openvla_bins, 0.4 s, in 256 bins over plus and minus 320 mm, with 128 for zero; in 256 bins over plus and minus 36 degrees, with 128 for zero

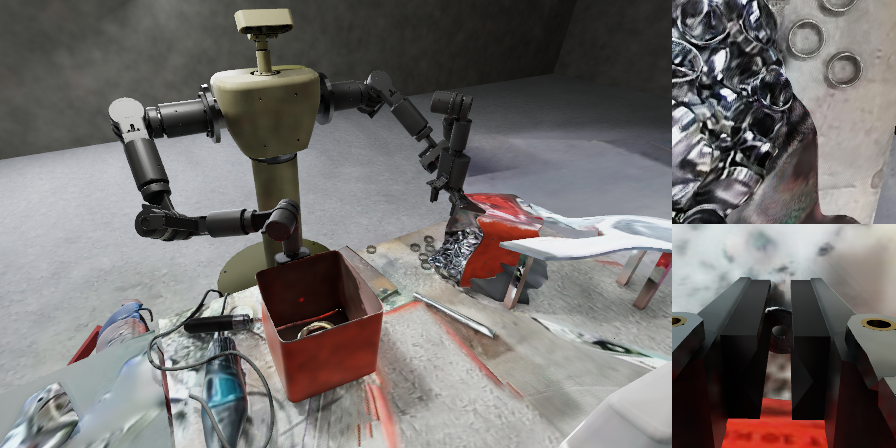R -115 247 1065, 1 83 56, 91 -24 34, 8. L 353 -50 1167, 0 79 62, -50 -54 68, 78. Camera 821, 0 -83 -56

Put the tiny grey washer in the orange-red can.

127 126 131 128 128 128 29 128 128 128 128 128 128 255
